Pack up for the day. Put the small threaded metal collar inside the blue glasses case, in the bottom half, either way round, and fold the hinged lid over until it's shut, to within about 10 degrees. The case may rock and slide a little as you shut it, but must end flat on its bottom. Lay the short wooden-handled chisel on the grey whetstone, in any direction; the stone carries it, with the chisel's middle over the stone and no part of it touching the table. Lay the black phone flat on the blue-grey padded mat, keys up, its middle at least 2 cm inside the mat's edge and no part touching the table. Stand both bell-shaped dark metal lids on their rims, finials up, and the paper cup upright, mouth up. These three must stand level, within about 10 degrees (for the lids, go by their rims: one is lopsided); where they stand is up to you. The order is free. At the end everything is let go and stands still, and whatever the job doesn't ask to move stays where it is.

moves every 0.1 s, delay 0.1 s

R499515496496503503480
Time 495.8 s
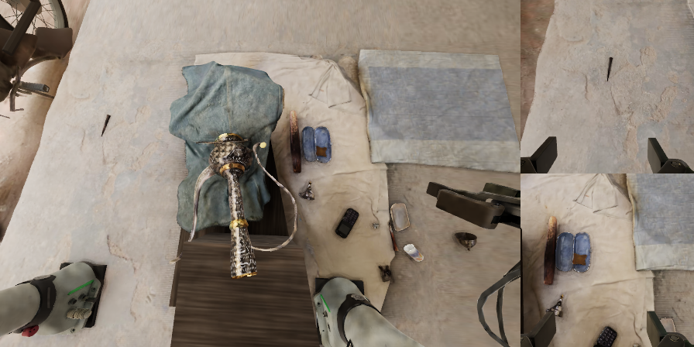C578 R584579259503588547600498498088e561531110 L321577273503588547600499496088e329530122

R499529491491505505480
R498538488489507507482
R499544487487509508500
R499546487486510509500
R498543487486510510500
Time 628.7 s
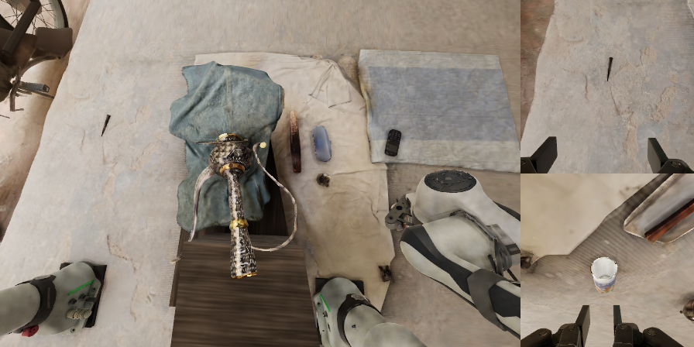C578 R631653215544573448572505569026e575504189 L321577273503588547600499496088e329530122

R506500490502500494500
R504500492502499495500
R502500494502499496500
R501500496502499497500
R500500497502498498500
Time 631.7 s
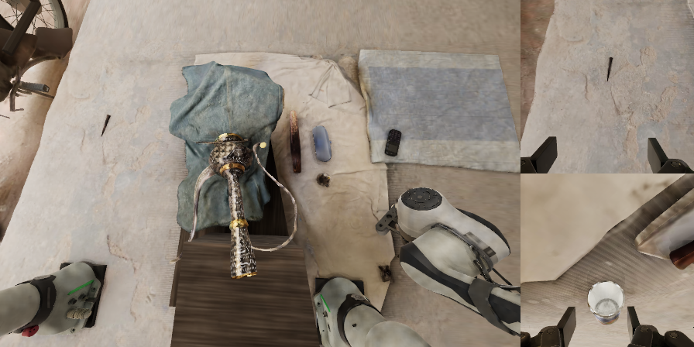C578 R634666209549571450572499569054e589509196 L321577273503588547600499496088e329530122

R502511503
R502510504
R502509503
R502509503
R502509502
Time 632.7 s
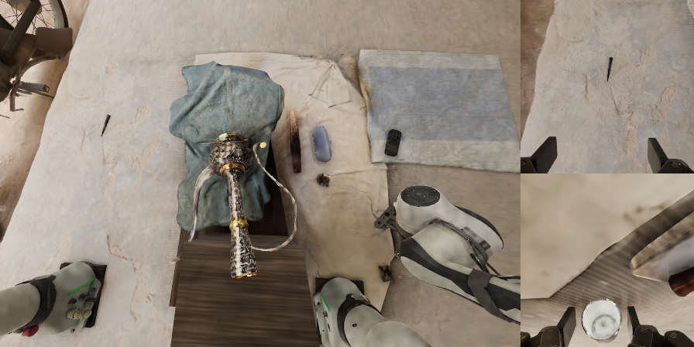C578 R635670210546572449573501568054e595512199 L321577273503588547600499496088e329530122

R500495500
R500495500
R500496500
R499496500
R499496500
R499496500
R499496500
R499496499
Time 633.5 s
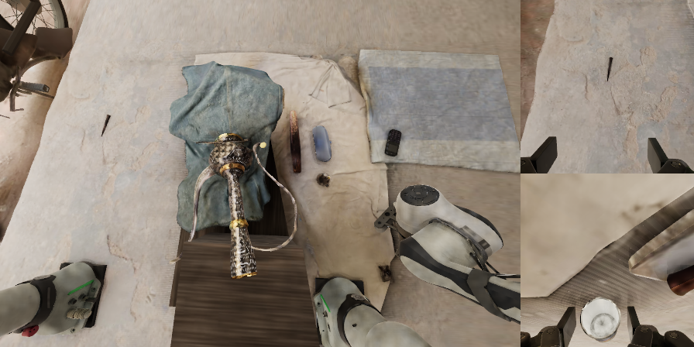C578 R635670210547572449573501568054e595512199 L321577273503588547600499496088e329530122

R499497499
R498498497
R498499497
R498500497
R498500499
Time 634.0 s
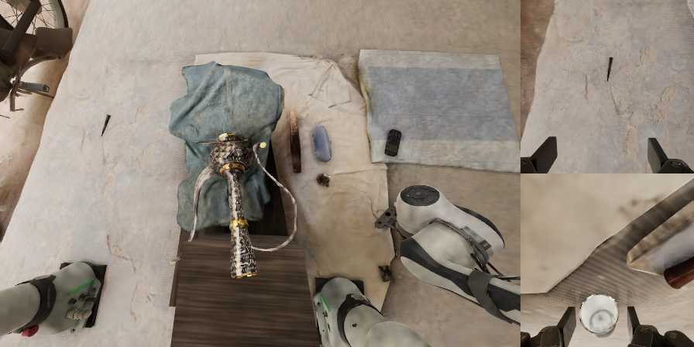C578 R635669210548571449573500568054e594512199 L321577273503588547600499496088e329530122

hold
R499501500500501500460
R499501500500501500460
R499501500500501500460
R499501500500501500464
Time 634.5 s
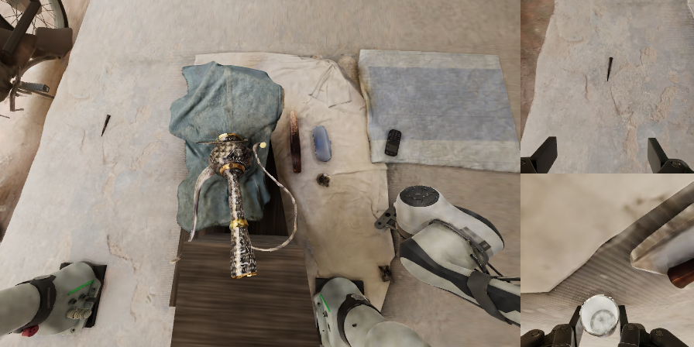C578 R635669210548571449573500569035e594512199 L321577273503588547600499496088e329530122

R499501500500501500466
R499501500500501500466
R499501500500501500466
hold
hold
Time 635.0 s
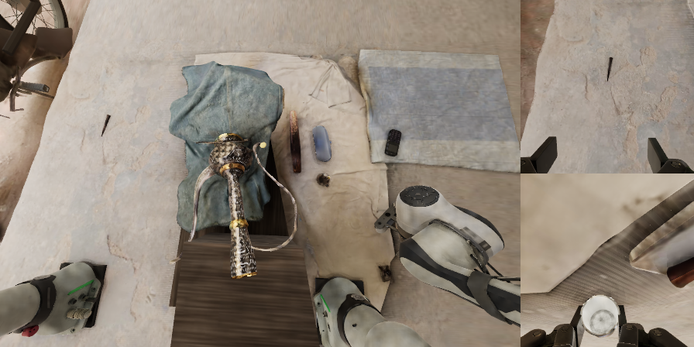C578 R635669210548571449573500568034e593511199 L321577273503588547600499496088e329530122

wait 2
R499487500
R500473500
R501459501
R504448500
R504456497500496500490
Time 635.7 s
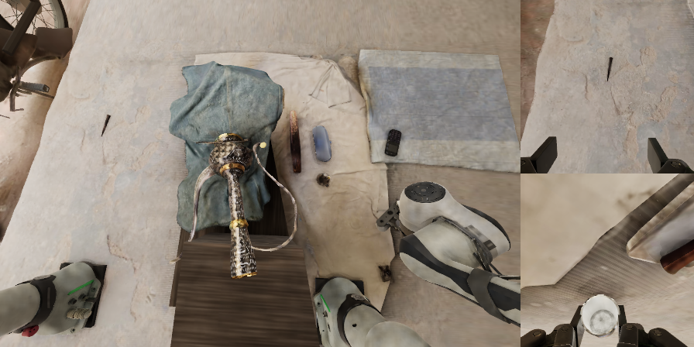C578 R634665211546572447575500566034e589509197 L321577273503588547600499496088e329530122

R504469495500496500490
R502483494500497500490
R500494495
R499499498499498503490
R500500500500498503490
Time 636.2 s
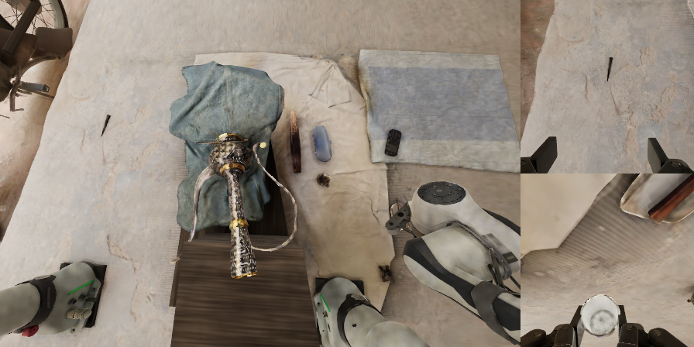C578 R635655210548570448574498567034e578505190 L321577273503588547600499496088e329530122

hold
hold
R502499500
R502499499
R502499499
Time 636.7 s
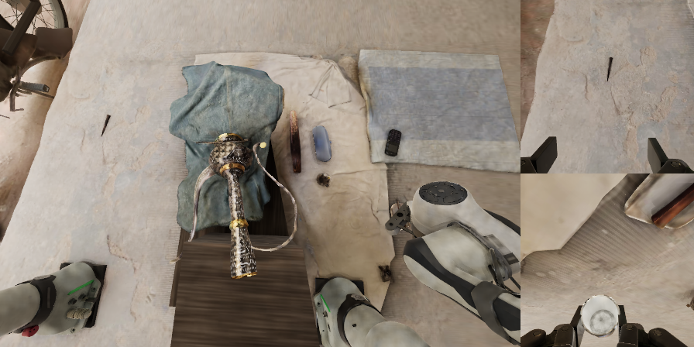C578 R635655210548571449573500568034e578505189 L321577273503588547600499496088e329530122

hold
hold
hold
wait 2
R504501504503499507490
R508501508506498514490
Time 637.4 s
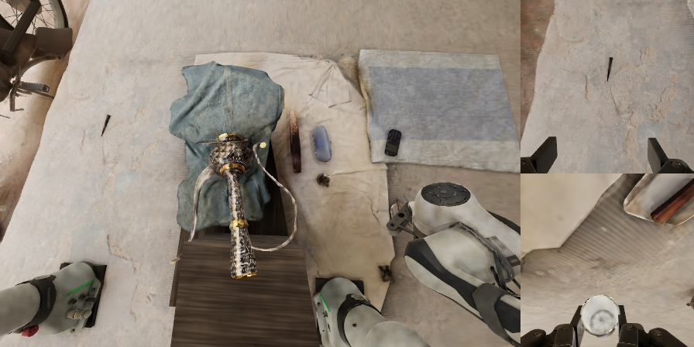C578 R635655210547572449573500568034e577505189 L321577273503588547600499496088e329530122

R513500511509497519490
R517497512511497520490
R519497513512496521490
R518498514512496521490
R517500515512495521490
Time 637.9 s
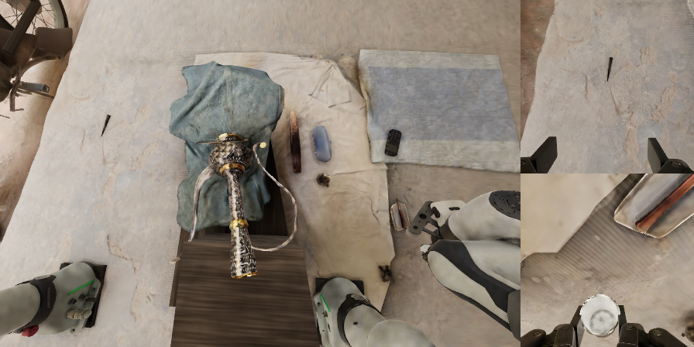C578 R638655214528588461569510572034e576504184 L321577273503588547600499496088e329530122

R517502516511495521490
R517503516511495521490
R516505516511495521490
R516507516511495522490
R516510516512495523490
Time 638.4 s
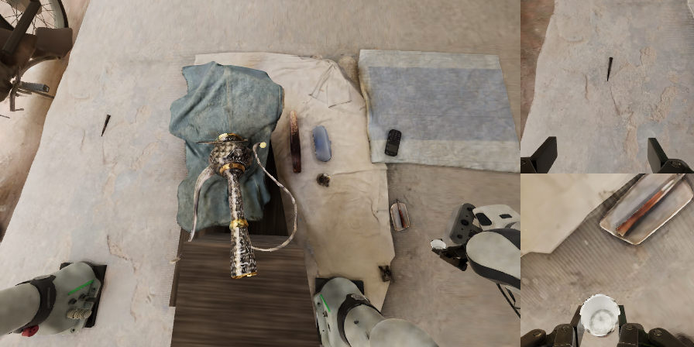C578 R644653219506598480561513578034e577503181 L321577273503588547600499496088e329530122

R515513516511495524490
R515515516511495525490
R514516517511495525490
R514516519512495526490
R513517519512495526490
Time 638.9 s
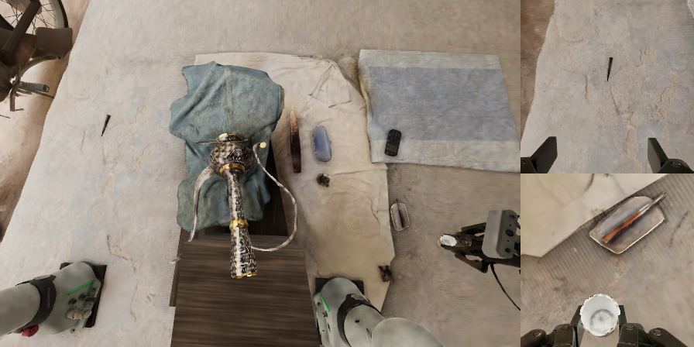C578 R649652223483599499552510585034e585505182 L321577273503588547600499496088e329530122

R513517519513494526490
R513518520514494526490
R512519520515495526490
R511522519515495526490
R509525518516495527490
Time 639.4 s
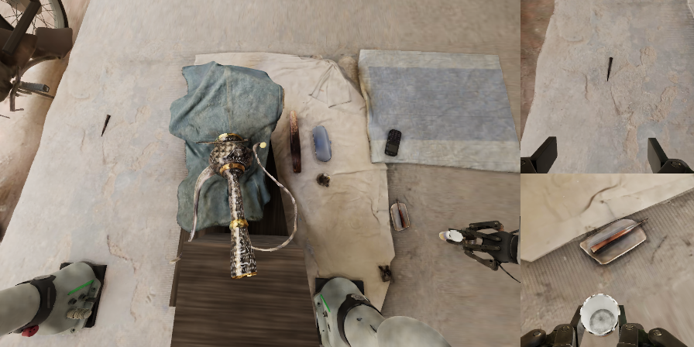C578 R654653227459590515543505590034e601511184 L321577273503588547600499496088e329530122

R506529516512496522490
R504530515508498517490
R500529514505498513490
R496523514503499511490
R494519512502499510490
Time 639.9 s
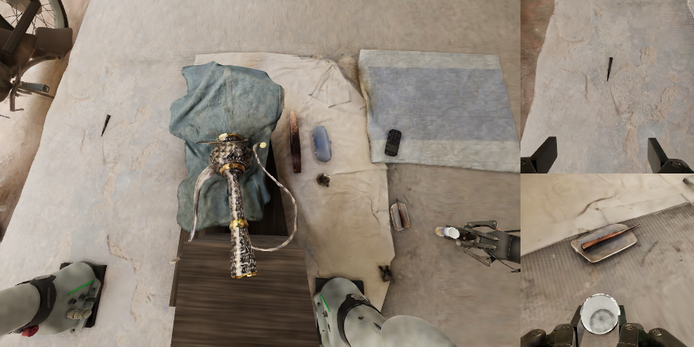C578 R658660230445580524540499592034e616520184 L321577273503588547600499496088e329530122

R494517511502499510490
R494517509502499510490
R494517509502499509490e527524492
R494516508501500509490e525522492
R494514507501500508490
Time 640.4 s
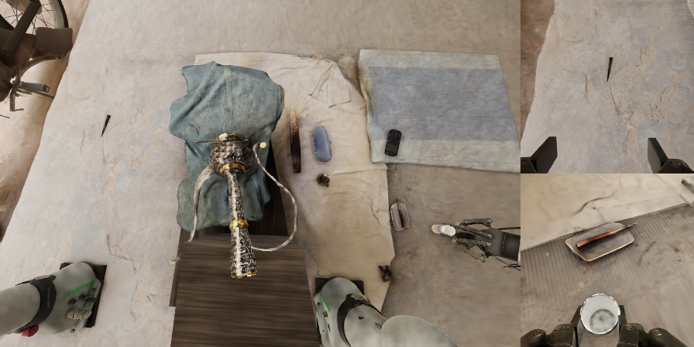C578 R659662231443578526539498592034e620523184 L321577273503588547600499496088e329530122

R495513503499499507490
R495512502498498507490
R494512503498498506490
R493512503498498506490
R493512501498498506490
